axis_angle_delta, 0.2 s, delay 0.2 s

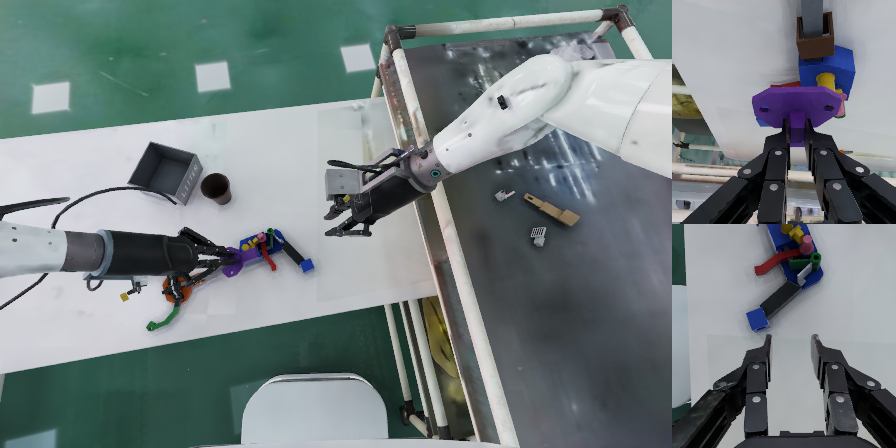R 352 -26 159, -9 55 -83, 100 6 -7, 31. L 295 186 107, 13 -62 -77, 96 28 -6, 12. Camera 138 0 809, 32 -6 -95, -2 -100 5

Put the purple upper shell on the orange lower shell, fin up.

right rotation: -0.44 0.90 -0.01 0.1; gripper: 3.1
left position: -1.7 5.0 -1.4; rotation: 0.75 0.04 0.67 4.8; gripper: 0.0
